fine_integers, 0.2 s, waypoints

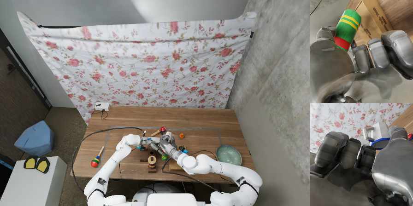R 473 -36 347, 96 -24 -17, -25 -97 -7, 42, tips -61 -137 235, -59 -191 236, -29 -144 135, -8 -146 131, 11 -151 124. L 416 -12 212, -66 -51 -56, 75 -37 -55, 35, tips -68 146 223, -72 195 225, -32 151 125, -12 153 123, 9 160 116. Camera -103 62 1332, 67 0 -75, 0 -100 0
47301,-3577,34667,22869,-3594,19506,4185,-6052,-13739,23529,-5866,-19062,23616,-2901,-14364,13457,-765,-14604,13068,1125,-15140,12398,41620,-1193,21240,-21162,-17520,14689,3456,-6808,14570,22322,-7211,19497,22489,-3181,15088,12542,-1188,15333,12295,876,16016,11585

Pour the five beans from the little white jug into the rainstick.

47362,-3442,34862,22912,-3635,19513,3494,-6052,-13732,23531,-5857,-19037,23612,-2902,-14368,13453,-764,-14602,13069,1125,-15140,12398,41599,-1207,21231,-21168,-17512,14667,0,-6837,14498,22337,-7208,19491,22489,-3181,15089,12541,-1188,15333,12295,876,16016,11585
